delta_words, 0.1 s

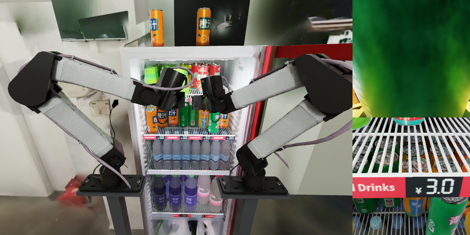R 136 220 717, 4 24 97, 100 -2 -4, 79. L -21 183 655, 9 21 97, 100 0 -9, 55. Camera 428, 0 38 92, 100 1 0

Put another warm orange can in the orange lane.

R right 4 up 47 near 5 ccw 1 tipleft 1 open 1 L right 1 down 30 away 9 ccw 1 tipleft 1 close 41
